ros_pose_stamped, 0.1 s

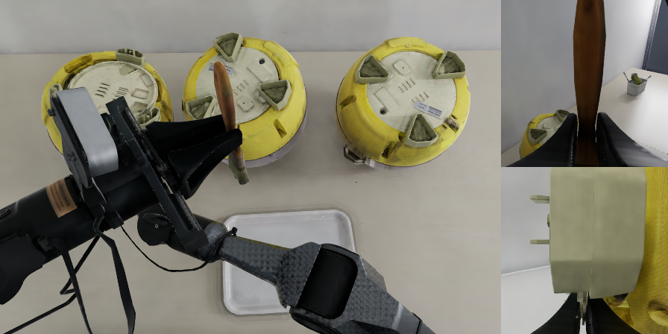R 381 264 239, 82 57 -6, -17 13 -98, 4. L 200 32 514, 54 -84 -3, -84 -54 4, 14. Camera -3 -11 863, 44 4 -90, 2 -100 -4
right_pose: {position: {x: 0.3811, y: 0.2641, z: 0.2394}, orientation: {x: -0.608, y: 0.402, z: -0.254, w: 0.636}}
right_gripper: {position: 0.0041}
left_pose: {position: {x: 0.1998, y: 0.0319, z: 0.5142}, orientation: {x: 0.638, y: -0.332, z: 0.602, w: 0.348}}
left_gripper: {position: 0.0144}

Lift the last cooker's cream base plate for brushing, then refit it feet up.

right_pose: {position: {x: 0.3721, y: 0.2439, z: 0.2816}, orientation: {x: -0.584, y: 0.382, z: -0.275, w: 0.661}}
right_gripper: {position: 0.0000}
left_pose: {position: {x: 0.1997, y: 0.0320, z: 0.5142}, orientation: {x: 0.638, y: -0.332, z: 0.602, w: 0.347}}
left_gripper: {position: 0.0000}
